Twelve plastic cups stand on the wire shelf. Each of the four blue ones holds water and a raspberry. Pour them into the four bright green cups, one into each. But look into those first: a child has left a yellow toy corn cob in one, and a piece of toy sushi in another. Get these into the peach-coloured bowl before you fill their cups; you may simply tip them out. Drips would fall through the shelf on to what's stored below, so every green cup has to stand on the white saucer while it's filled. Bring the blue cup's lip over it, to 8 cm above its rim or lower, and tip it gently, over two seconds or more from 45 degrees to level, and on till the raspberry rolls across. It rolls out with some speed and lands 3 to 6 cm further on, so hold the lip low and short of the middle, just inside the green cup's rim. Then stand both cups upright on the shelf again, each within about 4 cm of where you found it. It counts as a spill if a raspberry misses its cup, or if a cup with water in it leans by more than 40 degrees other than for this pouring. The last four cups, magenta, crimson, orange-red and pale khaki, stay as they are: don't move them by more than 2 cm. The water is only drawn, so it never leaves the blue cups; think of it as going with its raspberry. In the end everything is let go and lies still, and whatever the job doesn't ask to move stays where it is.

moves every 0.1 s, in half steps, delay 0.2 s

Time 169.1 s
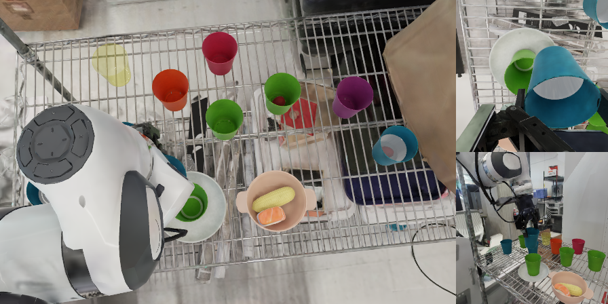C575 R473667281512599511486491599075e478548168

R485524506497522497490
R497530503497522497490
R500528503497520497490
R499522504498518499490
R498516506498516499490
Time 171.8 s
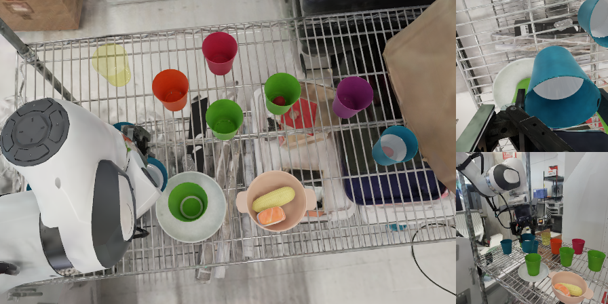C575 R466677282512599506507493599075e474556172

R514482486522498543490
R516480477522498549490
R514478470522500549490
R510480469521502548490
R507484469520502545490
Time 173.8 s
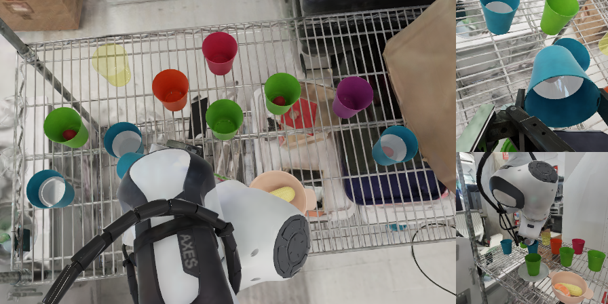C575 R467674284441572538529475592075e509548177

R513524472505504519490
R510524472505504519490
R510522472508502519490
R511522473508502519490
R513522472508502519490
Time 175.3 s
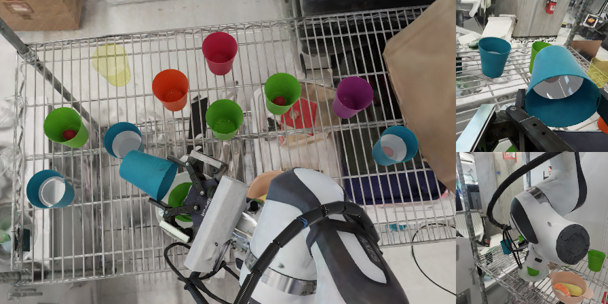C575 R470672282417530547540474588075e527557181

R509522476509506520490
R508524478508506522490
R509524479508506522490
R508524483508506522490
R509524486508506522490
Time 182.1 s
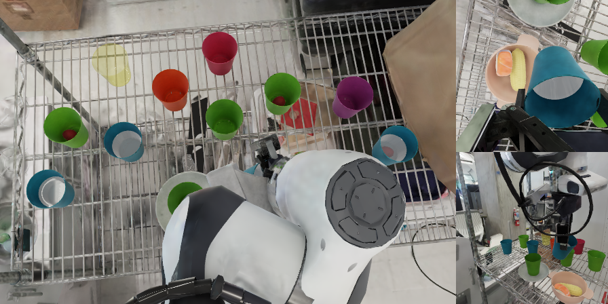C575 R521663279490597524457474587075e507538166

R596512480497460482490
R594512483497460482490
R595516484498460480490
R597518486499460482490
R596522490499462482490
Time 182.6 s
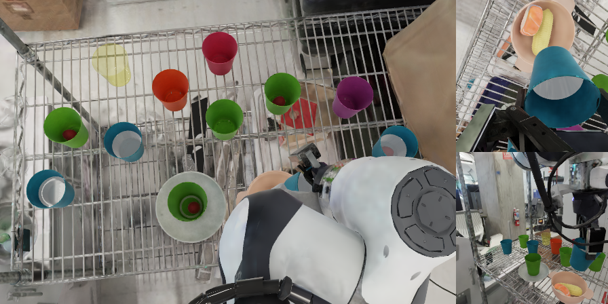C575 R539663276496597523439479577075e512538166

R597532491501462480490
R597542494500460477490
R595552494500460477490
R587570498499460479490e548538536
R580584500501460480490
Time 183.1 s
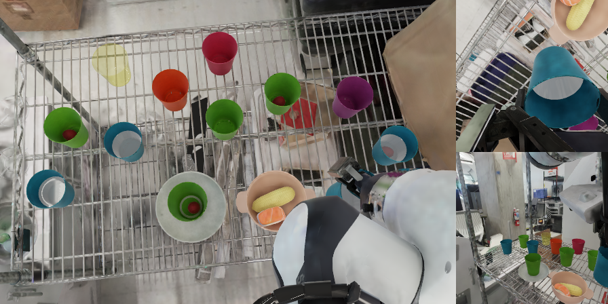C575 R555663274501597525426485565075e517539167

R569590504499462482490
R549576506500470484490
R531574510500472487490
R517568514500474490490
R511566514500476490490
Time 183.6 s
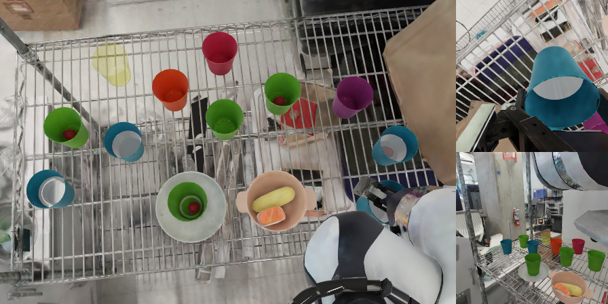C575 R569674272508596526414494551075e523543171

R513562513499478492490
R513558513499480492490
R511552512499482494490
R510548513499482494490
R510546513499482494490
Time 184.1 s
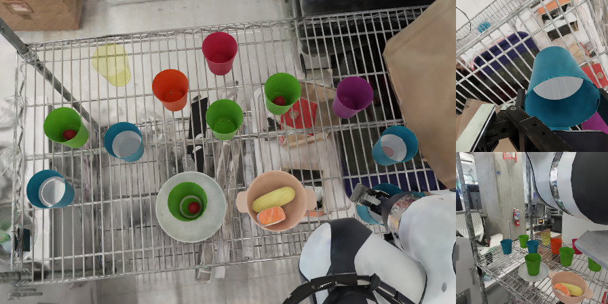C575 R570680272511595528410497544075e524547174

R510546513499484494490
R510546513498484496490
R507542513500486497490
R507536513500488497490
R507530516498490499490
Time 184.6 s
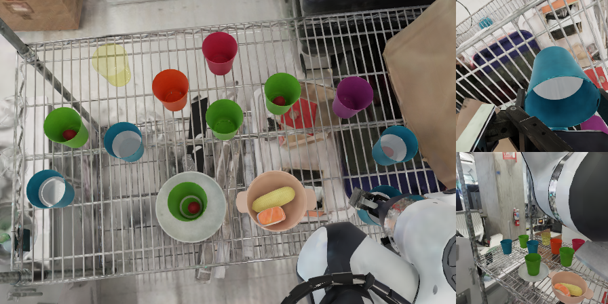C575 R570683272512595528408499540075e525548175

R506528515498490499490
R506526515498490499490
R504528514498490499490
R506526512498492499490
R505520509
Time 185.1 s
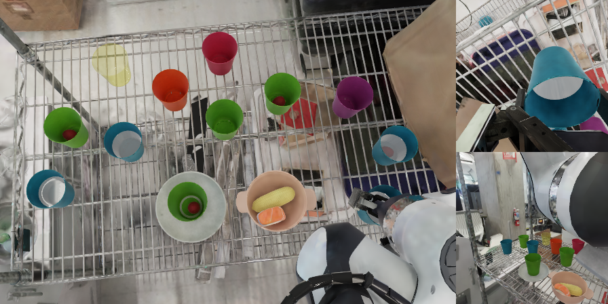C575 R571685272512595529407500538075e526550176

R505512507
R502502504
R499496502
R496494499
R497494497
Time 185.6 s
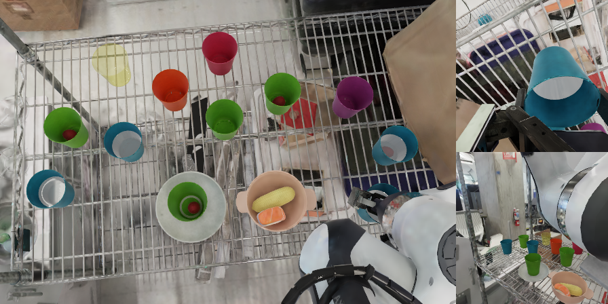C575 R572688274511595528407500536075e528552178

R497496495
R498496496
R497496495
R497496495
R497496495
R497496495
R497516495
R497536495
R497546495
R498552496
R501546498
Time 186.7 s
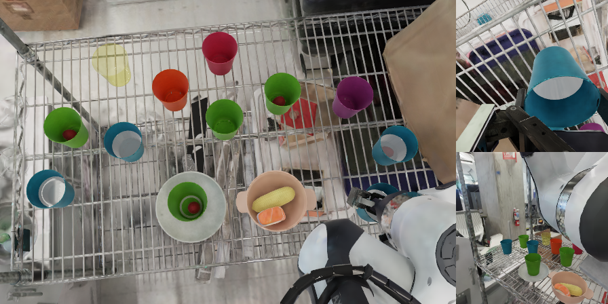C575 R571689274511595529406500535075e528553178

R503536503
R506524505
R507516508
R507512508
R505512509
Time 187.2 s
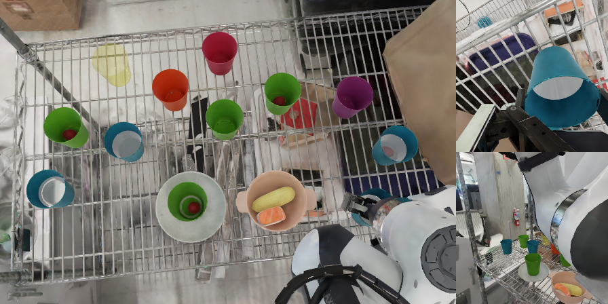C575 R570694272512595528406501535075e528555180

R505512509503502503514
R505510509502502501514
R505510507502500501514
R503508505502500501507
R500506503
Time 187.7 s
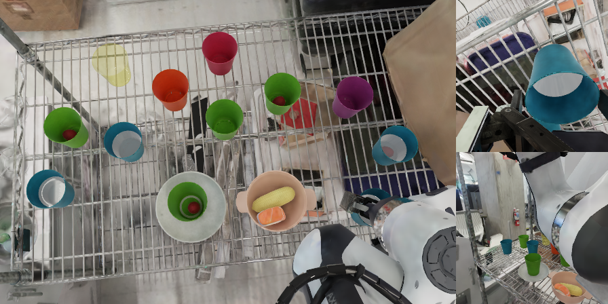C575 R571695273511595529407500536086e529556180

R497504500
hold
hold
hold
hold
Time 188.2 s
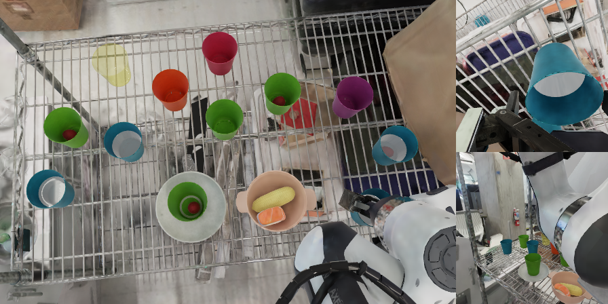C575 R571696274511595529407500536089e530557180

hold
R500470497497498500500
R500440497
R477422497497492500500
R455412492494488501500
R429426483492484501500
R409444473489484501500
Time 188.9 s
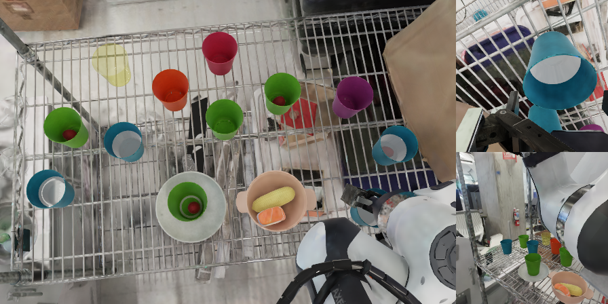C575 R571690276511594531406499534089e529555179

R402462465487482500500
R402474462486484499500
R407482463487484497500
R409484463487486497500
R411486464488488498500
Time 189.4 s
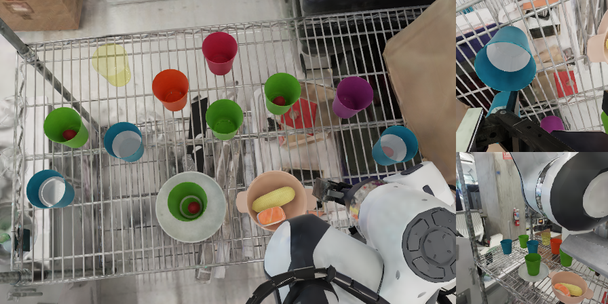C575 R555682278506595531403499523089e523548176

R412486465488488498500
R412486465488488498500
R411486467488488498500
R410486468488490498500
R411488469488490498500
